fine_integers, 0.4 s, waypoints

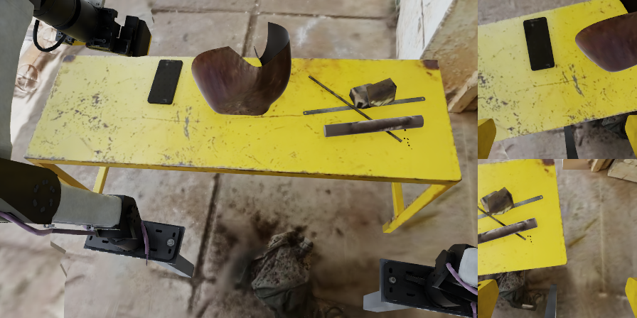R 278 -359 318, 46 -1 -89, -3 -100 0, 94. L 286 326 302, 44 -6 -89, -11 -99 1, 94. Camera -114 -9 728, 42 16 -89, 18 -98 -9
27782,-35905,31809,30439,-398,7452,9440,28612,32564,30211,30227,-1700,7134,9440

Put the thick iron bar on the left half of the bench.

27782,-35905,31809,30439,-398,7452,9440,30438,23898,27443,28192,-7003,7799,8696
